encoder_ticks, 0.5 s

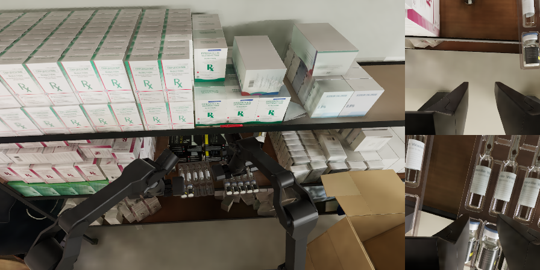R joints 16 116 92 -57 -5 2, 401 -179 74, 13 12 -98, 26 -96 -8, 23. L joints -38 102 86 -62 -11 -40, 314 101 131, 27 2 -96, 4 -100 0, 23. Camera -44 -36 853, 66 -4 -75, -6 -100 0
2234,3366,3100,1395,1993,2071,23,1613,3210,3028,1342,1928,1598,23

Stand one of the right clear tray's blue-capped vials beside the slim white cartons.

2198,3417,3180,1277,2018,2076,24,1611,3311,3125,1305,1959,1585,23
